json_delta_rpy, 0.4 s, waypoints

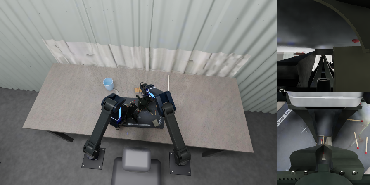R 368 3 22, -29 33 -90, 76 65 0, 1. L 354 21 16, 54 -65 -53, 77 64 0, 32. Camera -100 -21 1161, 48 3 -88, 6 -100 0

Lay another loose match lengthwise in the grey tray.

{"right": {"position": {"x": 4.7, "y": -3.1, "z": 4.1}, "rotation": {"roll": 0.2, "pitch": 0.1, "yaw": -0.6}}, "left": {"position": {"x": 0.0, "y": 0.1, "z": 0.0}, "grip": 0.26}}
